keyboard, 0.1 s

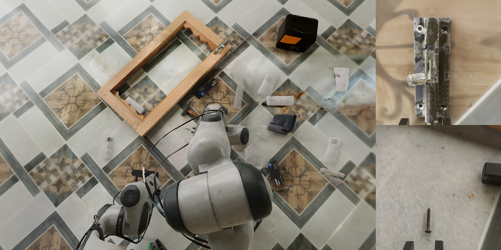R 32 1036 186, -55 81 21, 37 0 93, 20. L -201 1028 -125, -1 100 -7, 100 1 -9, 30. Camera 1075, 0 98 21, 100 0 0

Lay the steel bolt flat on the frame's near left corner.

L> f4 w2
